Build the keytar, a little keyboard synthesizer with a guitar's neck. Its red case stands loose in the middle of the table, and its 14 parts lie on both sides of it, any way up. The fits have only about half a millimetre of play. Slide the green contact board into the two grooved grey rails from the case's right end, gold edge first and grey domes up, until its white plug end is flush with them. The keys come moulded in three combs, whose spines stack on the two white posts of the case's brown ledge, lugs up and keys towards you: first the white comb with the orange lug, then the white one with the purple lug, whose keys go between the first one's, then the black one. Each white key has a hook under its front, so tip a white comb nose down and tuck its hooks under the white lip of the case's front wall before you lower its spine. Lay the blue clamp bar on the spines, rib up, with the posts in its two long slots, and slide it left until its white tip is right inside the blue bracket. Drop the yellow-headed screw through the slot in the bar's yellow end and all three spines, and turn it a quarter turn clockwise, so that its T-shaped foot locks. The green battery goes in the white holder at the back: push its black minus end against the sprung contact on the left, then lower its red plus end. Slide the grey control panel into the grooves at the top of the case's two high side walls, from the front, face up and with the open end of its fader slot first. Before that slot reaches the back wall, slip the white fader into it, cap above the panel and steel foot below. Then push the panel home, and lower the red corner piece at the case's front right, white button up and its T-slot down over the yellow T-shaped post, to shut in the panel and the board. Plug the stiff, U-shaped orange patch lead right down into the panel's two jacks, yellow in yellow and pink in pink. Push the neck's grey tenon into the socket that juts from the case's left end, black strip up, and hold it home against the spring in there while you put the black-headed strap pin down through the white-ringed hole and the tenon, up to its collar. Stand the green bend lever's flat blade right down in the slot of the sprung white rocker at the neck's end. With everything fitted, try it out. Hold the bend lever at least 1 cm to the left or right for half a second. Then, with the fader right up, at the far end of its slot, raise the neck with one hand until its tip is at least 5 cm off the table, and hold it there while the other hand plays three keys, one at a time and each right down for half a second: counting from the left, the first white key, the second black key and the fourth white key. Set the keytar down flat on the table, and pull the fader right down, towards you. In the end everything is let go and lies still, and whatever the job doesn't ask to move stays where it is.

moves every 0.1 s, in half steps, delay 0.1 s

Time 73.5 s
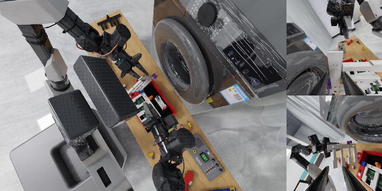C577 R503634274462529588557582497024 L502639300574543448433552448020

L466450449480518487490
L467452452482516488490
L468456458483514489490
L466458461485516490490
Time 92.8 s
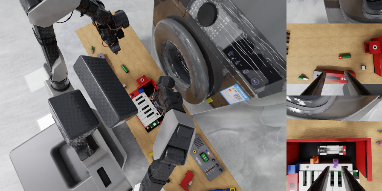C577 R520690280501600501556500417021 L460672353501600501551500414033

hold
hold
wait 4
L492506526506486499500
L487512553509470497500
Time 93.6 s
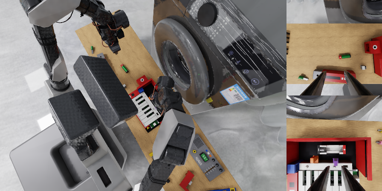C577 R519690280501600501556500417021 L460672354501600502554501416033

L483516570514464497500
L480518571514464497500
L481520569512464496500
L481520569514464497500
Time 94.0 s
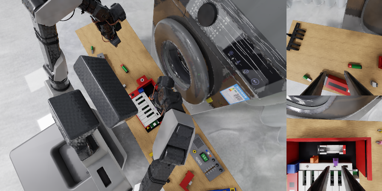C577 R519690280501600501556500417021 L458675367502599511571506430033

L481520569514464497494
L481518569514464497494
L480518571514464497492
L482516572514466497495
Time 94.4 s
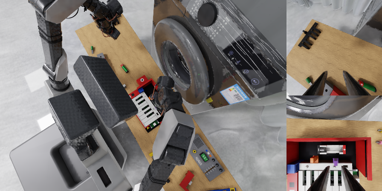C577 R519690280501600501556500417021 L454679381501598521588509454027

L482516572512466496500
L482518572512464496500
L482518572514464497500
L482518572514466497500
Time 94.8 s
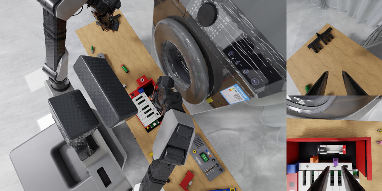C577 R519690280501600501556500417021 L450682395497596529597510478024

L483518570514466497500
L482518572514466497500
L483518570514466497500
L482518572515464495500
